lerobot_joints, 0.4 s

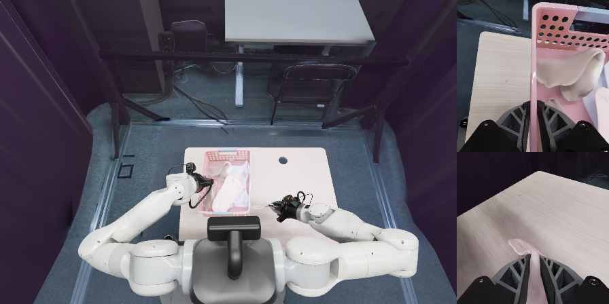R joints -49 -9 -2 -105 60 -6 14, 321 -207 139, 43 65 -63, 75 -65 -15, 9. L joints 68 -38 -51 -130 -117 31 68, 386 105 272, 51 -29 -81, -6 -95 30, 6. Camera -119 32 1367, 51 -3 -86, -1 -100 3
{"right_j1.pos": -49.3, "right_j2.pos": -8.7, "right_j3.pos": -2.0, "right_j4.pos": -105.5, "right_j5.pos": 60.3, "right_j6.pos": -6.5, "right_j7.pos": 13.7, "right_grip.pos": 11, "left_j1.pos": 68.1, "left_j2.pos": -38.5, "left_j3.pos": -51.1, "left_j4.pos": -129.8, "left_j5.pos": -116.9, "left_j6.pos": 31.1, "left_j7.pos": 68.4, "left_grip.pos": 7}

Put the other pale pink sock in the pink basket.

{"right_j1.pos": -49.5, "right_j2.pos": -6.9, "right_j3.pos": -1.8, "right_j4.pos": -107.5, "right_j5.pos": 63.2, "right_j6.pos": -5.1, "right_j7.pos": 11.5, "right_grip.pos": 0, "left_j1.pos": 70.1, "left_j2.pos": -40.1, "left_j3.pos": -48.0, "left_j4.pos": -128.3, "left_j5.pos": -110.6, "left_j6.pos": 30.1, "left_j7.pos": 66.4, "left_grip.pos": 0}
